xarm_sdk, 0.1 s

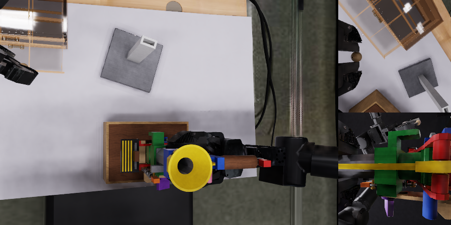R 221 13 292, 1 98 19, -100 1 -2, 38. L 405 291 215, 1 -38 -93, -62 -73 29, 19. Camera 292 202 876, 4 -30 -95, -1 -95 30
right.set_servo_cartesian([221.0, 12.7, 292.0, -4.7, 78.9, 84.7])
right.set_gripper_position(390)
left.set_servo_cartesian([404.7, 291.0, 215.3, 162.5, -13.8, -36.0])
left.set_gripper_position(195)

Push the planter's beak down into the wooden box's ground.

right.set_servo_cartesian([221.2, 12.9, 290.1, -5.3, 78.6, 84.1])
right.set_gripper_position(0)
left.set_servo_cartesian([404.7, 291.1, 215.3, 162.5, -13.8, -36.0])
left.set_gripper_position(132)
